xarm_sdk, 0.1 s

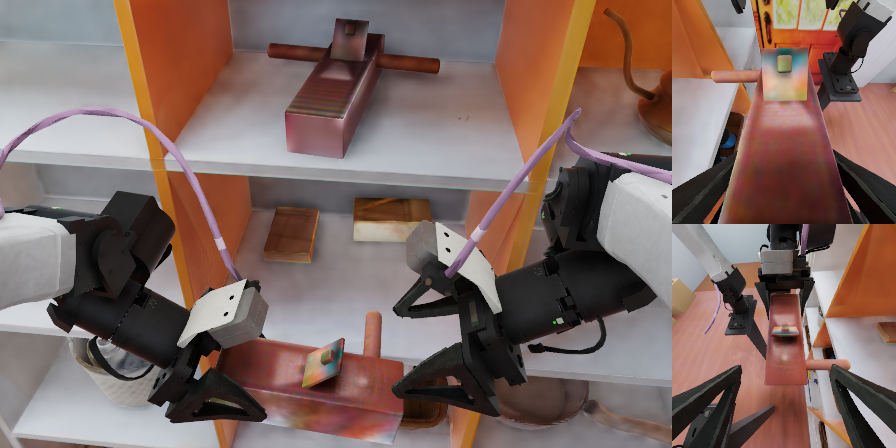R 193 -85 223, -2 84 -54, 100 -1 -6, 88. L 192 54 154, -3 -81 -58, -100 1 4, 62. Camera -132 -48 617, 78 7 -62, 8 -100 0
right.set_servo_cartesian([193.2, -85.1, 222.6, -173.8, -57.2, 84.1])
right.set_gripper_position(834)
left.set_servo_cartesian([191.6, 54.3, 154.4, 175.7, -54.3, -87.0])
left.set_gripper_position(590)

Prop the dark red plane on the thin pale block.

right.set_servo_cartesian([193.8, -80.2, 217.6, -174.3, -56.9, 84.0])
right.set_gripper_position(837)
left.set_servo_cartesian([191.6, 54.3, 154.4, 175.4, -54.3, -86.6])
left.set_gripper_position(202)
